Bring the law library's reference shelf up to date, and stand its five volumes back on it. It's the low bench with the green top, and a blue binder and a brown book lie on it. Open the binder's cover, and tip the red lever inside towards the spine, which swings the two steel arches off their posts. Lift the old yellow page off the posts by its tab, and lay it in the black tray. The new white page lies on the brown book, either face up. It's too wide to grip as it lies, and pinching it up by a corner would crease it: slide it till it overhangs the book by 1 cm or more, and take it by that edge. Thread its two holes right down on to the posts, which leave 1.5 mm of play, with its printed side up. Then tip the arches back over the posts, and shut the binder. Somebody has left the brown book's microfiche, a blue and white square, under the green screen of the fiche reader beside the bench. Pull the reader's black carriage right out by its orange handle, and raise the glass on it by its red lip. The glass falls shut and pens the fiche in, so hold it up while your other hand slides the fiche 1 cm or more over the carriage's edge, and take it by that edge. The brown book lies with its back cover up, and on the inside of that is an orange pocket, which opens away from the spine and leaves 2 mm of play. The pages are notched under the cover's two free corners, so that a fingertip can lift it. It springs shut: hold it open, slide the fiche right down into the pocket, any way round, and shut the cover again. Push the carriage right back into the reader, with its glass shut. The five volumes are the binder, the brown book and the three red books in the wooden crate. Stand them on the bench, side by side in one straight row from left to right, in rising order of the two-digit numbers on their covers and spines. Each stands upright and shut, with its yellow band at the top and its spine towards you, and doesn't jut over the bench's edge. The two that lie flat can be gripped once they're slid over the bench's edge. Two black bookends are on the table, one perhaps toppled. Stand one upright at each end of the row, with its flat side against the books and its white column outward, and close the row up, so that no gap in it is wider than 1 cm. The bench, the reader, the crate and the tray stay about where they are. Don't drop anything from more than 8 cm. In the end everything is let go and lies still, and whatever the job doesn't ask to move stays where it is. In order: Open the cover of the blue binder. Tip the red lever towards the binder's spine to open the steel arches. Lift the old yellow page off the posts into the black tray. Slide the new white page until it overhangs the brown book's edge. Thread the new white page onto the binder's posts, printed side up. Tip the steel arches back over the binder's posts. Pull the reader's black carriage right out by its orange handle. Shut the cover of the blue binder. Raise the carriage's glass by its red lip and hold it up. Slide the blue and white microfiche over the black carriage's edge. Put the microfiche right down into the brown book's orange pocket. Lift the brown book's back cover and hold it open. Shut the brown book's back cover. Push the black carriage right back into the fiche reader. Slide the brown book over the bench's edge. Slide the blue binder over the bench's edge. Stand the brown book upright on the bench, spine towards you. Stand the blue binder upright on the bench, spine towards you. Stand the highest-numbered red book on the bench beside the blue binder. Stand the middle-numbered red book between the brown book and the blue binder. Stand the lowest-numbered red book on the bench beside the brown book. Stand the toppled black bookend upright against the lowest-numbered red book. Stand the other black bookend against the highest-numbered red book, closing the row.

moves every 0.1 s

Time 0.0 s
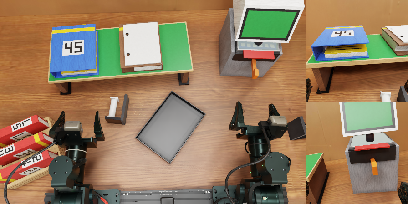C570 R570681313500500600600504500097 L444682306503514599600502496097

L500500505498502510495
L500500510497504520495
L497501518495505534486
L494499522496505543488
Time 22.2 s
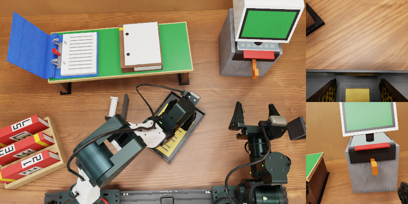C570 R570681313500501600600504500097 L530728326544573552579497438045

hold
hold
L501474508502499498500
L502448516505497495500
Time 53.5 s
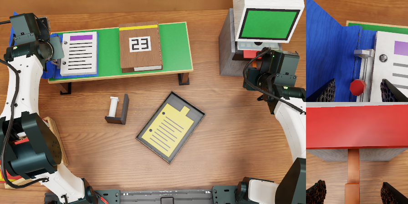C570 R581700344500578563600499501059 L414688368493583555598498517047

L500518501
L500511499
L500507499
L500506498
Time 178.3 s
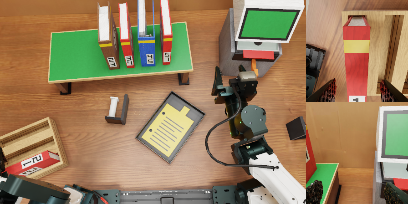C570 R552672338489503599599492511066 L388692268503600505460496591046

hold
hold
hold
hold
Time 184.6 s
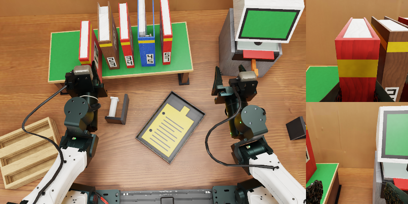C570 R552672338489503599599492511066 L452668342498509600600499502026

L501478547507500501490
L500480543508500501490
L498490528506500501490
L497502516504500502490
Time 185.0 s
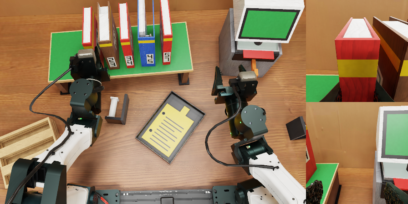C570 R552672338489503599599492511066 L452670353497507600600498503026

L497500507504500502490
L497501504502500502490
L498499502
L498499502
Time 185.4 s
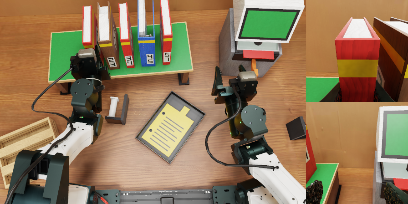C570 R552672338489503599599492511066 L452670355497505600600498504026

L497499501
L497499501
L497499501
L497499501
L498499501
L498499501
L498499501
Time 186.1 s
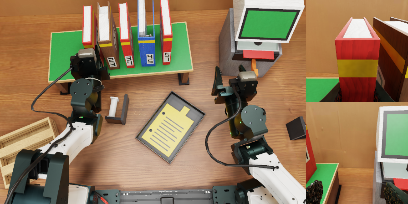C570 R552672338489503599599492511066 L452670355498505600600499503026

L498499501
hold
hold
L499499500501500500517
L499499500501499500517
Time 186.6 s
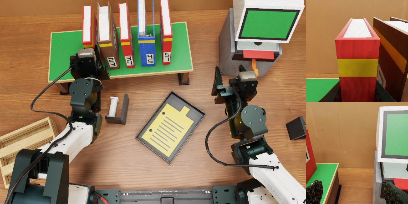C570 R552672338489503599599492511066 L452670355498505600600500502027

L500499500500500500514
L502499500
L502499500
L502498500
L502498500
L502498500
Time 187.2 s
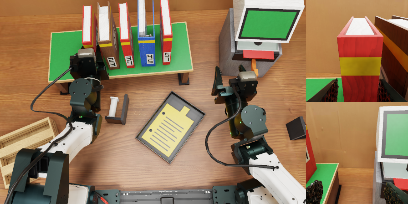C570 R552672338489503599599492511066 L451671355497505600600501503042

L503490485502499499500
L505482470504498498500
L504480455505498497500
L504484450505499497500
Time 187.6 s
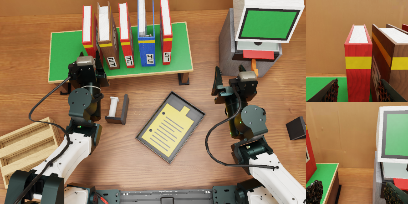C570 R552672338489503599599492511066 L452667348496503600600500504042

L512505457490502497500
L521521466476505497500
L529531468468508497500
L532528470467508496500
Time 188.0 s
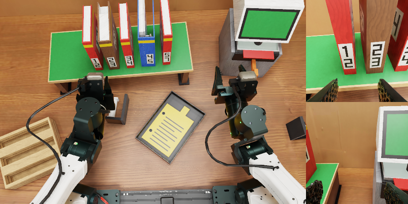C570 R552672338489503599599492511066 L459681332502541591600503497042

L537532470464509495500
L541540470460510494500
L538541470460508495494
L534542469460507497494
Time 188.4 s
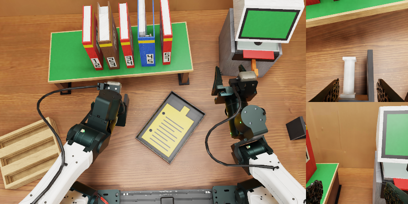C570 R552672338489503599599492511066 L467696321506578562599502487039

L521536485475502497500
L511534502487499496500
L506526509496498496500
L504521507498499497500
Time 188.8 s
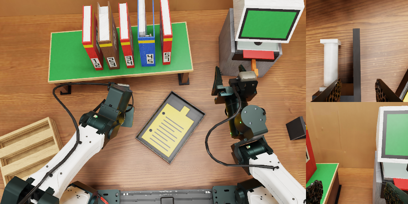C570 R552672338489503599599492511066 L472708320509590544599498485036

L500514502
L498510498497499499500
L498507497
L499506497
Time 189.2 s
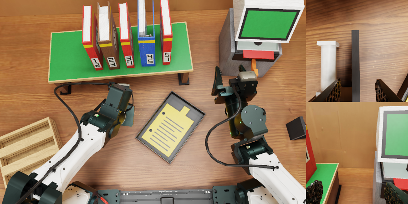C570 R552672338489503599599492511066 L472710320509590543599497485036

L499506497
L498506497
L498506497
L499504498
hold
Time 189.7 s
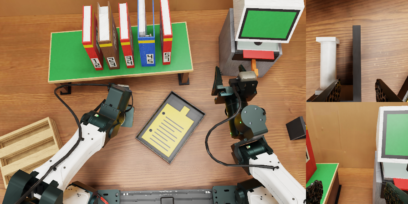C570 R552672338489503599599492511066 L472711319509590542599497486036

hold
hold
L500508503
L500516505
L499522507
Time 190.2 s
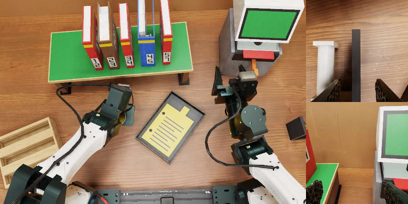C570 R552672338489503599599492511066 L472713321510590543599496486036

L499523508
L500518508
L500514506
L500507503
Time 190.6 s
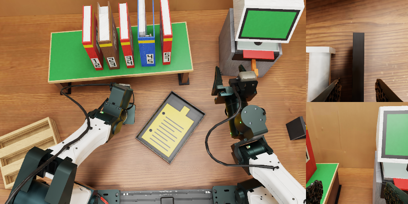C570 R552672338489503599599492511066 L472720324509590542599496488036

L499503501
hold
hold
hold
hold
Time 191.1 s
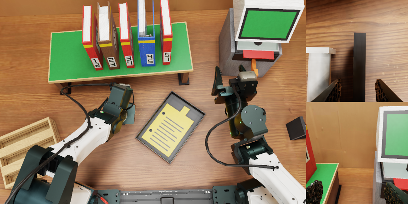C570 R552672338489503599599492511066 L472721324509590542599496488036

R504491497500500494500 L500500500501501501464
R508481494500500489500 L500500500501501501464
R518483485493500479500 L500500500500501501488
R524486478487499473500 L501500500500500500491
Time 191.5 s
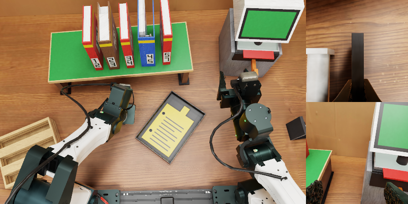C570 R557675334493518598597480511066 L472721324509590542599496486010

R526492470481494470495 L500481503504496501491
R523492466479489470495 L498463506507492501491
R525490461477485474494 L491466493507483501491
R528490457475483477500 L487471486509476501490
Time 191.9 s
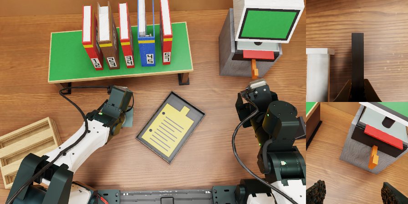C570 R569680320498551586589462524060 L470719320505592539600499491010

R529491460478482485500 L489481479508473499490
R527491466481481490500 L488493470505472499490
R526494470485481495500 L491501481505478499490
R525495472488480497500 L494503495506483499490
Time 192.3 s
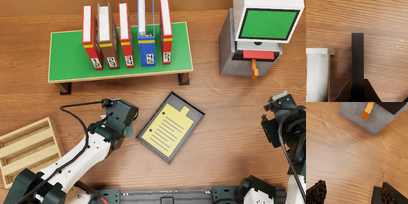C570 R585681301498578562585468542059 L466719310495592539599499515010

R527495473492481500494 L496502503507488499490
R530496474495481501494 L499502504506492500490
R535502474499482506495 L499500503504494501490
R539506474503484509500 L498499502503496502490
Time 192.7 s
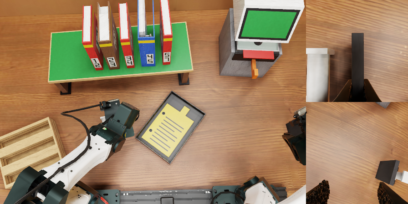C570 R597684288485586549585486550052 L466721310494591542598497522010

R547515481510488513500 L498498501502497502524
R552522487514492515500 L498498501502498502524
R556531499518497513495 L498498501502498502518
R559537508520501511495 L499499501
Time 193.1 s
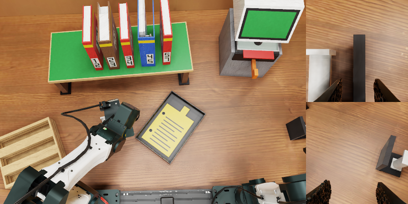C570 R615696282465576555586502551048 L466720311492590543597497523033

R557541517520504508500 L502481505504499500500
R554542522520506507500 L505465509506499497500
R546539530518504503500 L514455508503503491500
R541535535516501499500 L524451509501506485500
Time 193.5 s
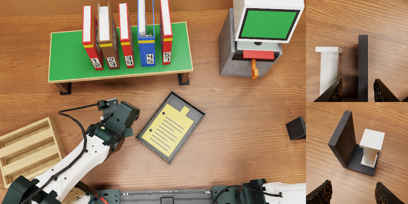C570 R632714288464565567588499548047 L466714309493591541597498523033

R518526534512500500500 L517463504492509480500
R495521534508499502500 L508473502486511477500
R487513523505501505500 L492485503480511475506
R484510513502504509500 L484493505476512474506
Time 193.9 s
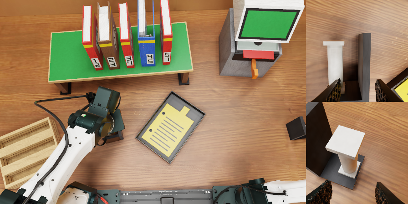C570 R635721296466562571586492550047 L461709309509597522596486525037

R490505506502504508500 L477498504474511474507
R491502505502503508500 L475497504476509474500
R492501505502502506500 L486498507486508477500
R492501505502501506500 L495503510493507482500
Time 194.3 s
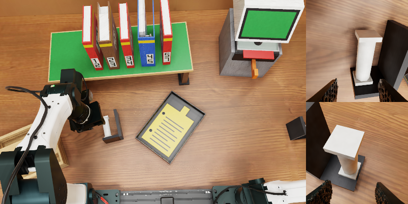C570 R635722296466561571588493548047 L450712308526596492592477531043

R491501505502501505500 L505508505498507487500
R492501505502501505500 L508511503501505491500
R493501504502501505500 L508505503503503493500
R496501502501501503500 L506502500501501494500
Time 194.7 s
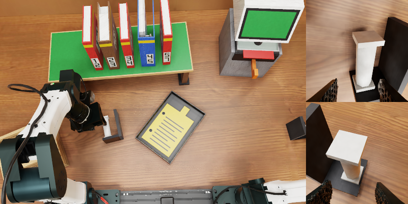C570 R633722297465560572588495547047 L451716308533594487592472527043

R497501501 L505499501501501495500
L505499501501501495500
L504499501501500496500
L504499502501500496500
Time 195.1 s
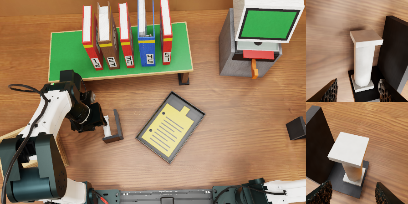C570 R633722298464558573589497546047 L451716308534593487592471526043

L503499501501500496500
L502499501
hold
hold
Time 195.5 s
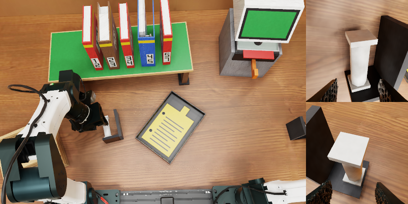C570 R633722298464558573589497546047 L452716308537592487591467526043

hold
hold
hold
R497505505 L502508499
R494509511500501502500 L505516498
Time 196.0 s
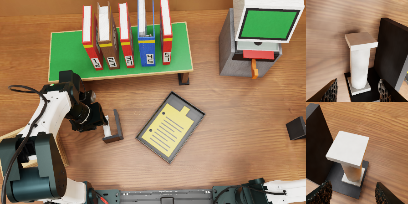C570 R632723299465559573588495547047 L452717308537592489591467525043

R490512517 L509522496498501500500
R489513519500501503500 L512524495497502500500
R490511516 L512520496
R492508513500501503500 L512516496499501500500
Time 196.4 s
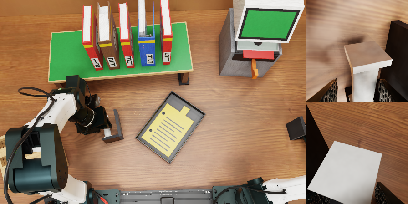C570 R629728304464559572588495548047 L454725308537592488591467524043

R496504507500502503500 L508508498
R498501503 L506503498
L505500499
L504500500
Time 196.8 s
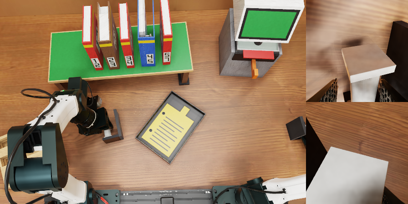C570 R628729305464559572588497547047 L455726307537592488591467524043

L504500499
L503500500
L502500500
hold
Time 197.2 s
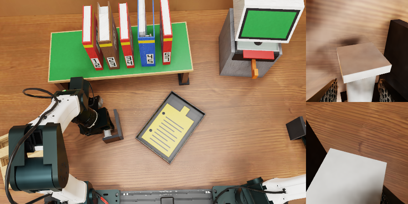C570 R628729306464558573589497546047 L456726307537592487591467524043

hold
hold
R501500500500500499460 L500500500500501501460
R501500500500500499460 L500500500500501501460
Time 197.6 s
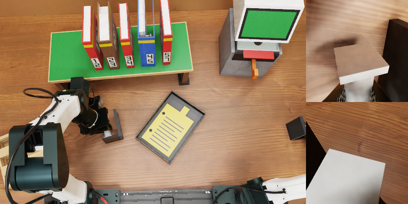C570 R628728306464558573589497546024 L456726307537592487591467524023

R500500499499500500476 L499500500500500501478
R500500499499500500477 L499500501500500501477
R500500500500500500477 L499500500500500501477
R501500500
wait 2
R506482499498500496490 L494480507504500502490
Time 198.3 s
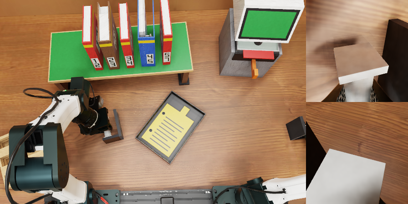C570 R628728306464558573589497546024 L456726307537592487591467525024

R512464499497500492490 L488461513508501504490
R494451495493499493490 L478439516514502504490
R481439495493499493490 L471422523521503502490
R460439500493498493490 L461419527528503500490
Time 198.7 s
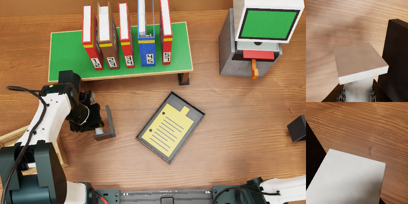C570 R623717303464566566588500548024 L449711308532594492593470522024

R443450503491497495490 L456422529533505499490
R435459507488498496490 L453424533538506500490
R435463509488501496490 L455422537541508501490
R440464514490505493490 L458422543545508503490
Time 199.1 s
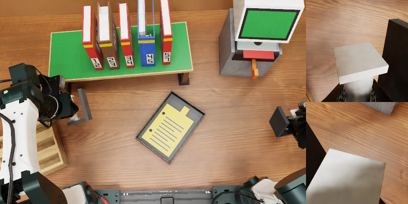C570 R601704305465576555584499555024 L432691317529593523594467512024

R443466518491507493490 L461422546547509505490
R447462526495510493490 L468435551547508506490
R452458534499512492490 L474447553546507506490
R451463540501513494490 L491466560543507506490
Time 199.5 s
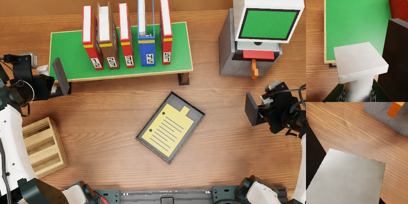C570 R579695314471583548581495558024 L418675336520574565597478494024

R451465546502514496490 L505486561539508504490
R450463553507514498490 L515500561534506503490
R449463558509514499490 L521509560531505501490
R450465562511513502490 L532514553527507499490
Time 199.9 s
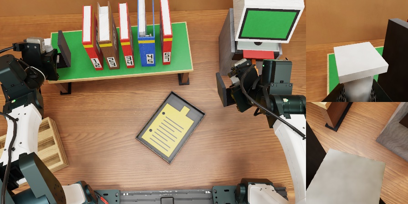C570 R557691329474583550582492556024 L421676358519539590598496481024

R451465566514513503490 L539514547525509499490
R455467570516512506490 L529516527516506498490
R456468572516511508490 L514519510507503497490
R461471575517509511490 L501512501503500498490
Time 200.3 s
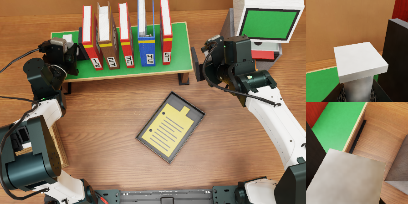C570 R539689351472575560586491551024 L431686367526526593596498473024

R462471576518508513490 L495502501504499500490
R470473571517506513490 L495492501505499501490
R476474567516505513490 L495489501505500501490
R487488543511504509490 L496487501505500501490
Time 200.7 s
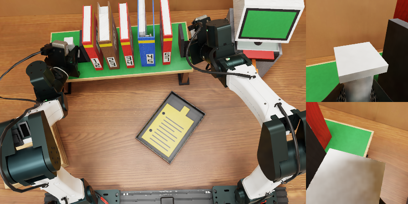C570 R530691370468566568589495546024 L431689367526525593597498474024

R494500521507503505490 L496486501504500501490
R498499508505502503490 L496486501504500501490
R499498505505501502490 L496485501505500501490
R499495504504501502490 L496486501504500501490
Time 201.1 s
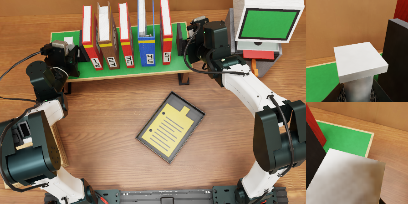C570 R529697374467563571590497544024 L431688367526524594597498474024

R499490505505501502490 L496488500504500500490
R499486505505500502490 L497489500
R499486505504500501490 L498490500
R499486505504500501490 L500492500
